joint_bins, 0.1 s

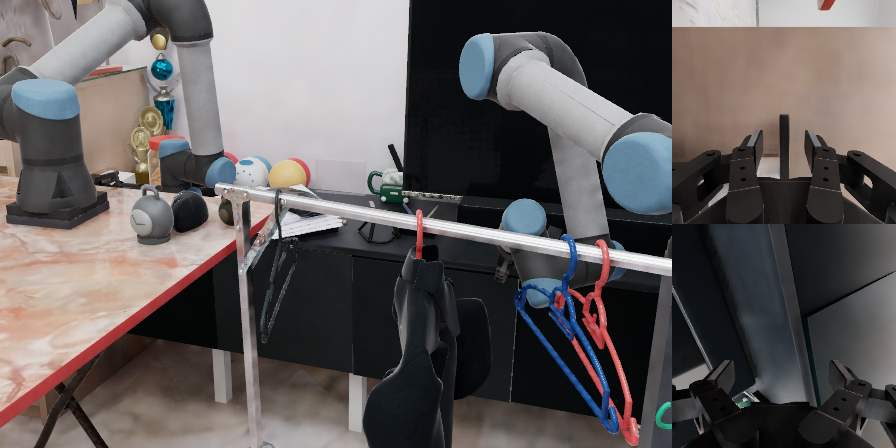R joints -139 -14 127 -255 -117 129, 355 -259 610, 82 12 -55, -56 25 -79, 84. L joints -202 -28 112 -83 -24 90, 431 816 636, -3 100 0, 1 0 100, 38. Camera -1286 -336 1213, 91 26 -32, 27 -96 0

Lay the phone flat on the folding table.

128 128 128 128 128 128 254 130 128 128 128 130 128 114
